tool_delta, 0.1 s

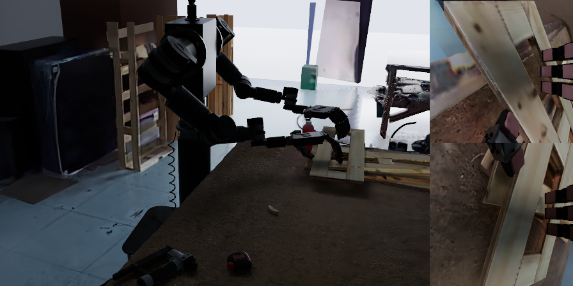R 495 843 2097, 61 38 69, 70 16 -70, 89, tips -29 90 163, 4 183 205, 1 209 182, 3 226 151. L 607 844 2448, -18 40 -90, -98 -15 12, 89, tips -28 -95 161, 3 -190 195, -3 -214 169, -2 -230 138. Base. Camera 919, 0 34 94, 100 0 0

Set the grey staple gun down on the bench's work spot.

R501496498500500500513t498499501i522512510m522513510r521514509 L501504499500500500513t499501501i519487508m519486508r518486508 B500500500
